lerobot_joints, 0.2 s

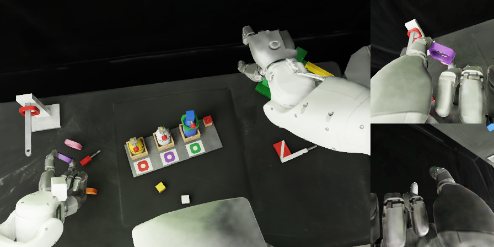R joints 156 -23 -75 108 -42 -30 -31, 564 -196 314, 44 6 -90, -84 36 -40, 39, tips -55 -70 201, -51 -118 200, -27 -76 100, -7 -79 93, 14 -82 84. L joints 93 -85 -22 122 96 -27 23, 434 299 158, 98 -15 -12, -17 -40 -90, 51, tips -51 66 198, -50 129 198, -26 77 98, -6 78 94, 16 80 88. Camera 170 25 1028, 32 -6 -94, -18 -98 0
{"right_j1.pos": 156.2, "right_j2.pos": -23.2, "right_j3.pos": -74.5, "right_j4.pos": 107.7, "right_j5.pos": -41.6, "right_j6.pos": -29.9, "right_j7.pos": -30.6, "right_grip.pos": 41, "right_thumb_x.pos": -54.7, "right_thumb_y.pos": -70.4, "right_thumb_z.pos": 200.5, "right_index_x.pos": -51.4, "right_index_y.pos": -118.1, "right_index_z.pos": 199.8, "right_middle_x.pos": -27.4, "right_middle_y.pos": -76.0, "right_middle_z.pos": 99.8, "right_ring_x.pos": -7.0, "right_ring_y.pos": -78.7, "right_ring_z.pos": 92.6, "right_little_x.pos": 13.8, "right_little_y.pos": -82.0, "right_little_z.pos": 84.5, "left_j1.pos": 93.2, "left_j2.pos": -85.3, "left_j3.pos": -22.4, "left_j4.pos": 122.1, "left_j5.pos": 96.3, "left_j6.pos": -27.2, "left_j7.pos": 23.4, "left_grip.pos": 52, "left_thumb_x.pos": -51.1, "left_thumb_y.pos": 65.7, "left_thumb_z.pos": 197.8, "left_index_x.pos": -50.4, "left_index_y.pos": 128.5, "left_index_z.pos": 198.5, "left_middle_x.pos": -25.8, "left_middle_y.pos": 77.2, "left_middle_z.pos": 98.4, "left_ring_x.pos": -5.5, "left_ring_y.pos": 78.3, "left_ring_z.pos": 94.0, "left_little_x.pos": 15.9, "left_little_y.pos": 80.5, "left_little_z.pos": 88.2}

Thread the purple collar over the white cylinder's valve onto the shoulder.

{"right_j1.pos": 156.2, "right_j2.pos": -23.2, "right_j3.pos": -74.5, "right_j4.pos": 107.7, "right_j5.pos": -41.6, "right_j6.pos": -29.9, "right_j7.pos": -30.6, "right_grip.pos": 44, "right_thumb_x.pos": -54.7, "right_thumb_y.pos": -70.5, "right_thumb_z.pos": 200.5, "right_index_x.pos": -51.2, "right_index_y.pos": -117.7, "right_index_z.pos": 199.7, "right_middle_x.pos": -27.4, "right_middle_y.pos": -76.1, "right_middle_z.pos": 99.8, "right_ring_x.pos": -7.0, "right_ring_y.pos": -78.7, "right_ring_z.pos": 92.6, "right_little_x.pos": 13.9, "right_little_y.pos": -81.9, "right_little_z.pos": 84.6, "left_j1.pos": 93.5, "left_j2.pos": -82.8, "left_j3.pos": -22.8, "left_j4.pos": 121.6, "left_j5.pos": 90.2, "left_j6.pos": -27.6, "left_j7.pos": 22.1, "left_grip.pos": 6, "left_thumb_x.pos": -51.1, "left_thumb_y.pos": 65.6, "left_thumb_z.pos": 197.8, "left_index_x.pos": -50.4, "left_index_y.pos": 128.6, "left_index_z.pos": 198.5, "left_middle_x.pos": -25.8, "left_middle_y.pos": 77.2, "left_middle_z.pos": 98.5, "left_ring_x.pos": -5.5, "left_ring_y.pos": 78.3, "left_ring_z.pos": 94.0, "left_little_x.pos": 15.9, "left_little_y.pos": 80.4, "left_little_z.pos": 88.2}
